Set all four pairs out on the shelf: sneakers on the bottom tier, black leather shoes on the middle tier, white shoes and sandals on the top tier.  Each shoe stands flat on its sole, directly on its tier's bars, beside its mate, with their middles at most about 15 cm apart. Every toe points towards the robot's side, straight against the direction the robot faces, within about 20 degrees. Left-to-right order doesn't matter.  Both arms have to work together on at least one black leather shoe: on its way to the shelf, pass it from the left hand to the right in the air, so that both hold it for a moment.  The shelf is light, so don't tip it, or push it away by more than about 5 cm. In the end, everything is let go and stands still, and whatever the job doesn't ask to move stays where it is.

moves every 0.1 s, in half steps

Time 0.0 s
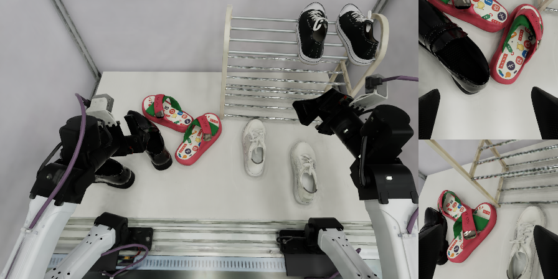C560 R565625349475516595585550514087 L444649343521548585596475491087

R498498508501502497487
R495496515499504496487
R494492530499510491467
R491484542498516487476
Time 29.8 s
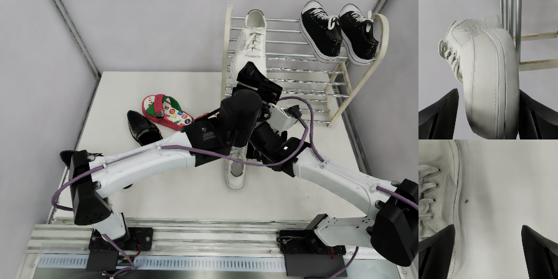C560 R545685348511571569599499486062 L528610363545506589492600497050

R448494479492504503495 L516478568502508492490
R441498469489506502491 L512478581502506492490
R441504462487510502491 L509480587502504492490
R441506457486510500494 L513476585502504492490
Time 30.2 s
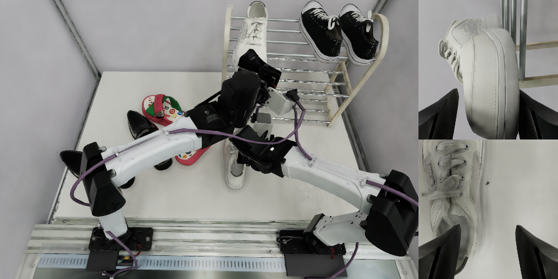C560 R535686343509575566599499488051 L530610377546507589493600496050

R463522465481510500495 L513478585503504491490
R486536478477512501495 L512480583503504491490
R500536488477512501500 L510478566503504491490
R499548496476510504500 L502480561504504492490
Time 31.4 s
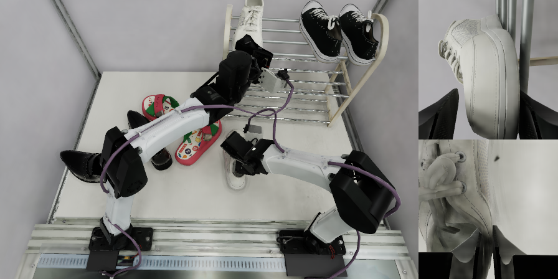C560 R532703340510586550598498482007 L530616398548504588495600498050

R498512501496500501494 L495520503499500498536
R498512501496500501494 L494522502498500497533
R496512501496500501494 L492518503
R496500501 L491512501
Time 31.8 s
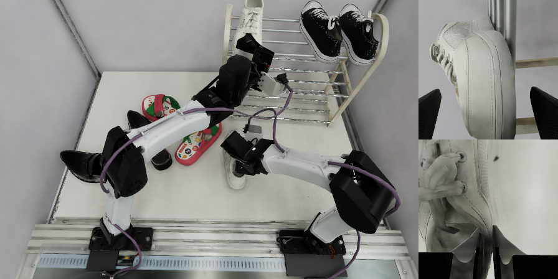C560 R533703340511586550599498483006 L531620398548504588495600498084

R496486501 L491504501
R496462501494500502495 L490496488
R494440502492500503495 L489494476
R495420489492492503495 L486496454
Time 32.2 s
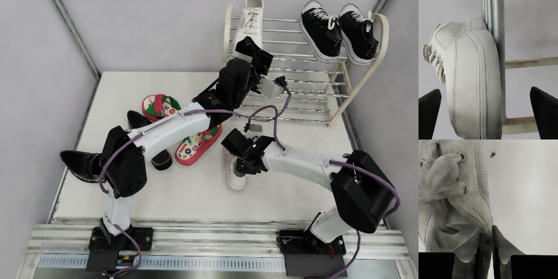C560 R533702339511588547598497483006 L531622398548505588494600498084

R498408479495484503495 L482486436
R511414455501470502495 L482486411499504496500
R518416436505458504495 L486486399499510496500
R523430425511450502495 L484502403498522497500
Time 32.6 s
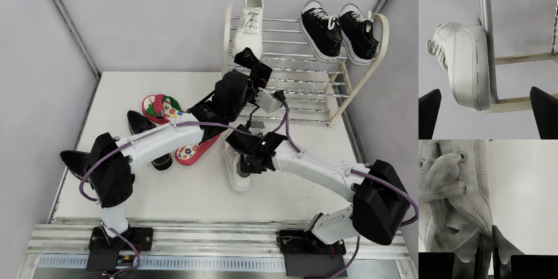C560 R535692334504589546600498495006 L529624385552507585492600497085

R529454416510444501496 L482514414496532498500
R534478418509442496495 L484532424493542500500
R535488426508440495496 L494542425491550501500
R533492440511440495495 L497548423491554501500
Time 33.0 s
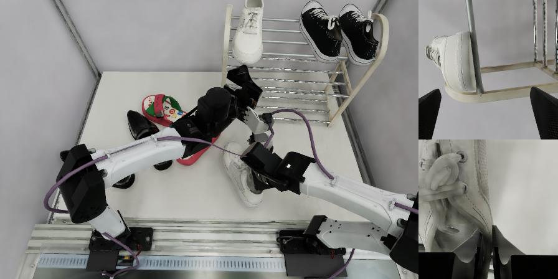C560 R541690321492587548597496522006 L526629373567511574490599495085

R531494449511440498495 L493554423491556501500
R518492469509456499495 L495536446494542499500
R515492476506456498496 L496534443494542499500
R513492480506454498495 L494536437494544499500
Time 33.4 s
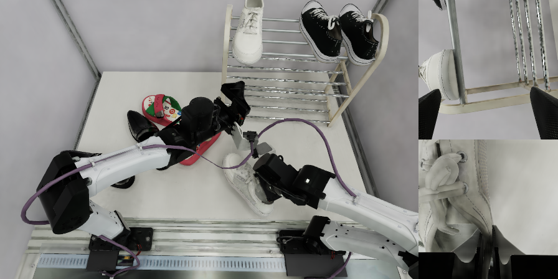C560 R545691315484587547590493543006 L524636365581514558488599493085

R510494482504460499496 L492538443496538501500
R512488485504458502495 L485540438494540502500
R513484491501456502495 L485540433496544501500
R513486494501460502496 L485540441496538501500
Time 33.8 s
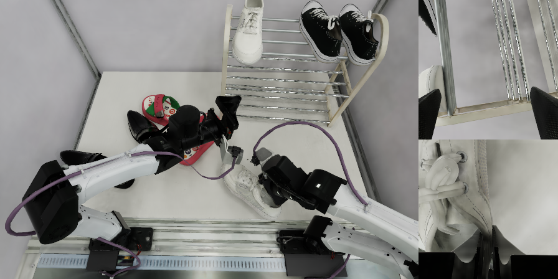C560 R549691313477587543580492559006 L521643356589516542485599493085

R514482496499456503495 L482548436494540502500
R512478497498452504495 L483550430494542502500
R509476499498454504495 L483550434494540502500
R504470502499450506495 L480554429494542502500
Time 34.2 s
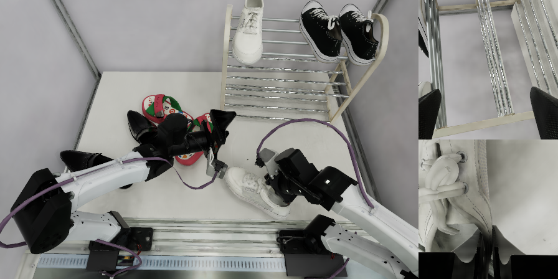C560 R554691313473589536570492571006 L517650348595518525483598494085

R498460504501446509495 L481552424494544502500
R493456507503450512496 L479552428494540502500
R490450514505448511495 L478556423492542503500
R488452515505444511495 L476556420494544502500
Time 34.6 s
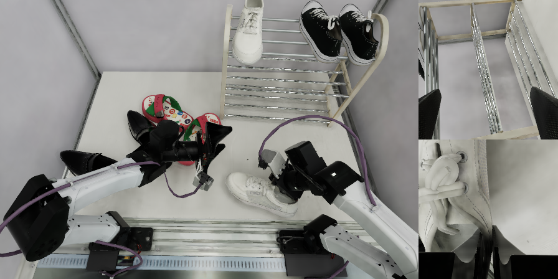C560 R557689315467590529556494583006 L514656339598518508482598495085

R487454513503448512495 L474558424492542503500
R489456517502448513495 L472562420491542501500
R490458518502444513496 L471562416488544500500
R488460515502448513495 L473558422488540500500
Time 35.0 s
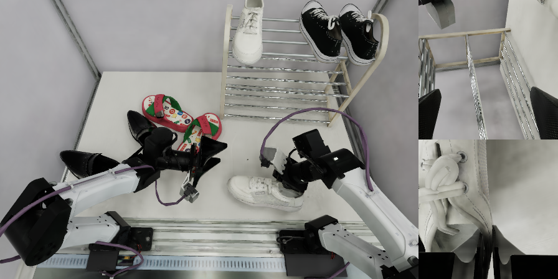C560 R560687318463591519539496592006 L510664330598518490482598497085

R485458522502444518496 L471556423488538500500
R485458524500440522496 L469552424487538499500
R481458534500436529495 L470550429487534499500
R476456540499434534495 L472546435486530500500
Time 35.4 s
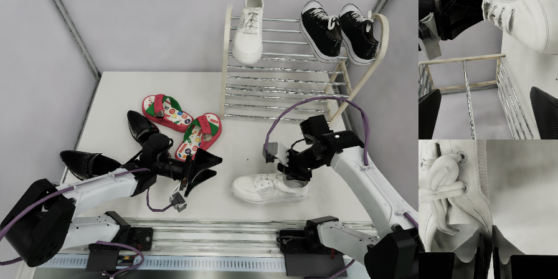C560 R562686323458590510521499598006 L506669322596516477483599498085

R465456537502436539496 L481536450487522502500
R456454531501442542496 L487528466488514503500
R454458518501454538495 L491524475487510506500
R454458511500464536495 L490526481486506507500
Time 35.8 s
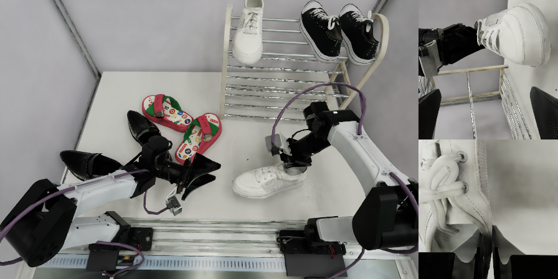C560 R561684333448585497492499600006 L505670318594514470486599500085

R456460505498472533495 L491526482486506507500
R458460501495480532496 L492526484484504508500
R461462499494484530496 L491524487486504507500
R466462491493490526496 L493520490487502506500
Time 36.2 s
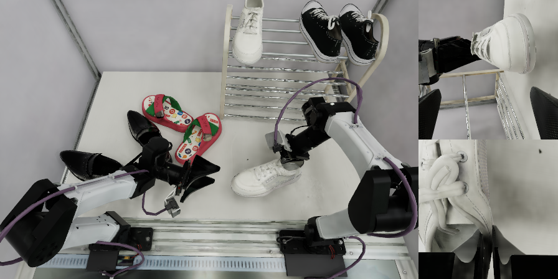C560 R558684336443582491482498598006 L504672317594514468484599497085

R466462491492490524495 L497514495492500505500
R466462491492492524495 L499508498
R463462495490492525496
R466464491492494524496
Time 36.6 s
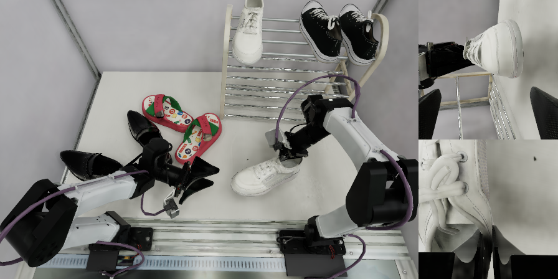C560 R557684338441580489477497597006 L504673316593515467482598494085

R468462488491496523496
R472462483492498520496
R473462482490500518496
R473464482490502518496
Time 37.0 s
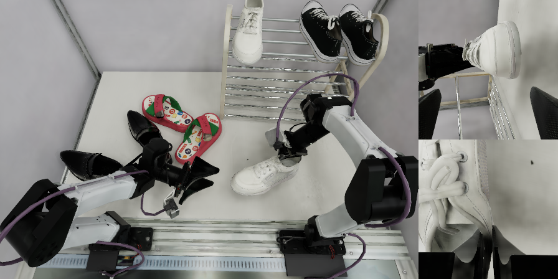C560 R557683339440579488475496597006 L504673316593515467482598494085

R473464482489502519496
R475468480489502517496
R480476480490502514496
R485486481490502511496
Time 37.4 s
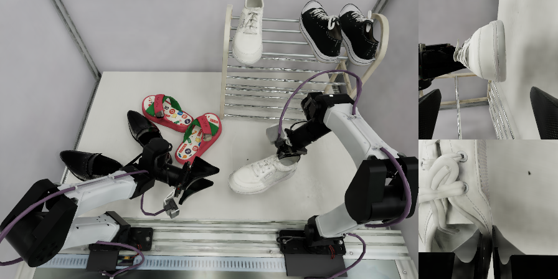C560 R554680338436575486475497597006 L504673316593515467482598494085

R491492487493502507496
R496496493
hold
hold
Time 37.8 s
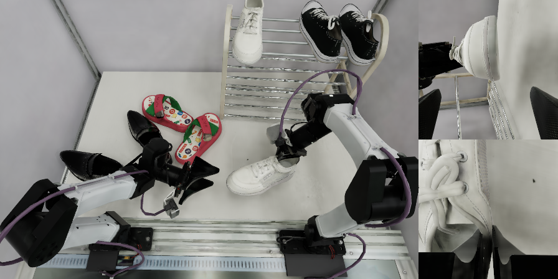C560 R553679336433573484476499597006 L504673316593515467482598493085

L502498503
R502502503
hold
hold
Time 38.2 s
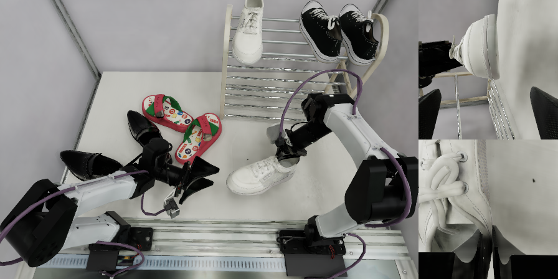C560 R553679336433573484476499597006 L504673316593515468482598494085

hold
hold
L507498500
L513498501497498499500
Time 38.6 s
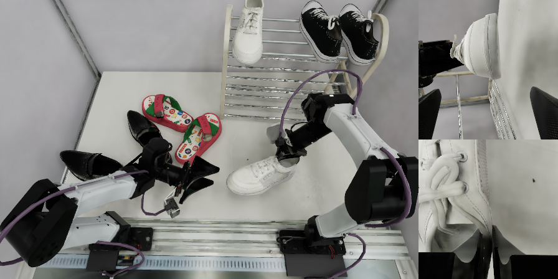C560 R553679336433573484476499597006 L504673317594515468482598494085

L527496501
L539494501494496499500
L548492500494494499500
L553486504495492496500
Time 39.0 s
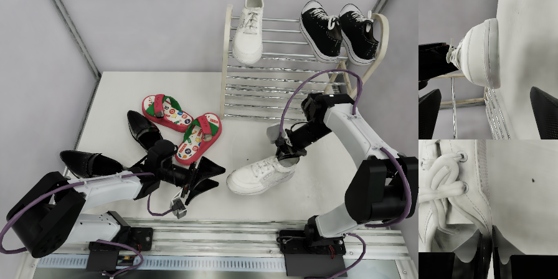C560 R553679336433573485476499597006 L509674316594515468481598490085

L559486507498492497500
L563488509499494496500
L563494509502494496500
L561496505502494496500
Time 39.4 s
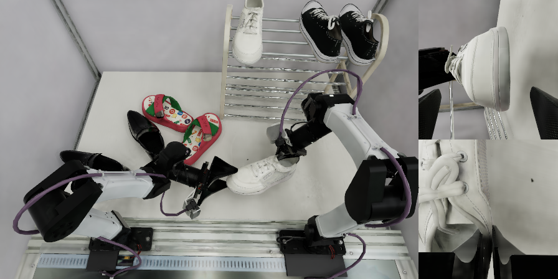C560 R553679337433573485476498597006 L518675316594515469481597488085

L550498500502496496500
L542494499504496495500
L527492501504496495460
L516490502504496495460
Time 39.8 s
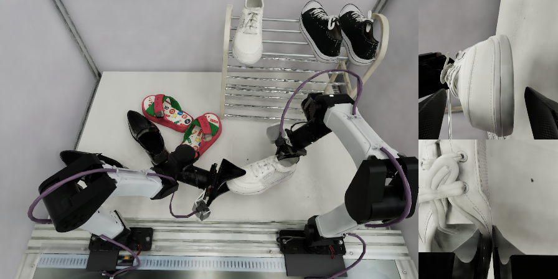C560 R553679337433573485476498597006 L524676315594515470481597488073

L509488503504498495460
L507490503502498496460
L506490501502498496460
L506490501502498496460
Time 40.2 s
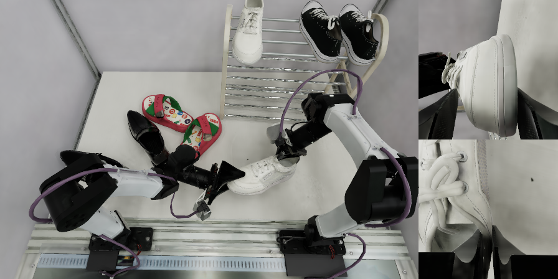C560 R553679337433573485476498597006 L524676316594515470481598488051

L506490501
L504490502
R499500498500500500530 L504490502
R499500498500500500530 L503490501
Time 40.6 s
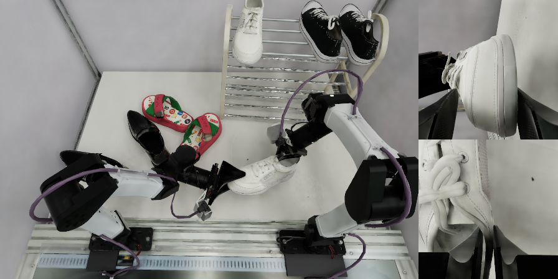C560 R554679337433573485476498597008 L524676316595515471481597488051

R499500498500500500527 L503490501
L502486499506504494490
L501484497507504493490
L501486497507504493490
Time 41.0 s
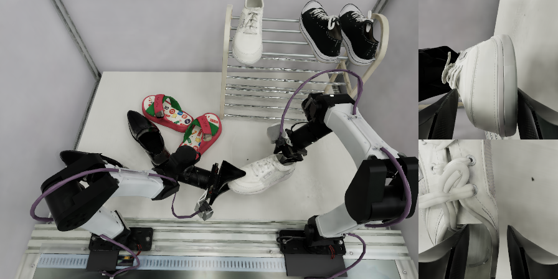C560 R554679337433573485476498597035 L525676316595515473480597486051

L501486497506504494490
R504490502501500494500 L499490496505504497490
R509478503503500491500 L499494496503504498490
R518458505506500484500 L498496497
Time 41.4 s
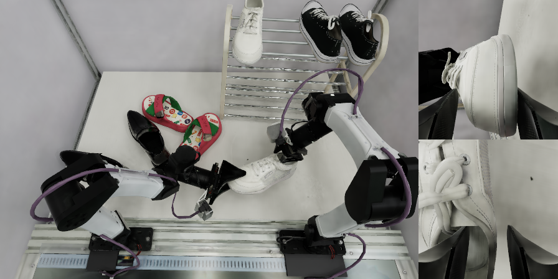C560 R554678337434573486477498597035 L525675316595514472482598488051

R528440506506500477500 L499496498
R541430504509508473500
R551426498510516475500
R562430493512530478505 L506486506502496499490
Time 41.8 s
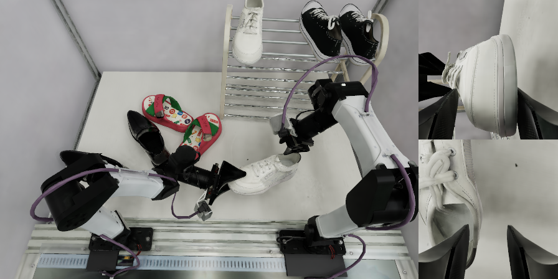C560 R557667340439579494481492598036 L525675315595514471482598489051

R570430490515538483505 L514478510503490501490
R574434492518546488507 L527458518504480499490
R572434493519548492500 L534444526506472501490
R569438493520548494506 L542426532506460501490
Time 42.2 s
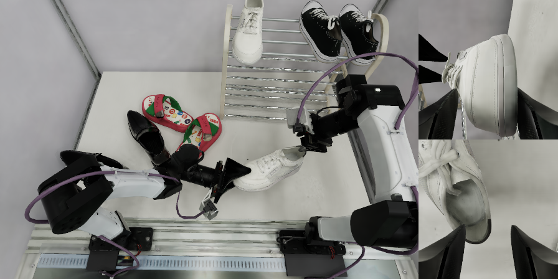C560 R566656339442580516502482598043 L529668316596513476485599492051

R566440495521550496500 L545416542503450505490
R560448497518546498507 L542418549502444506490
R555452500518544498505 L537424552500442507490
R547462505514538500500 L525444553497444507490
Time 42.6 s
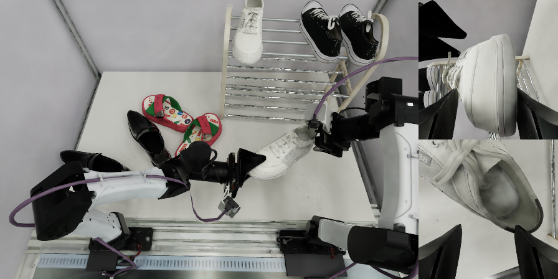C560 R574648336447577534523474594050 L537655319599512491488599495051

R546468515513538501507 L521446553497442507490
R550468525512538504506 L517438551499442506490
R547470531512534504505 L515438548499446503490
R554474546512536507507 L514428546501444502490
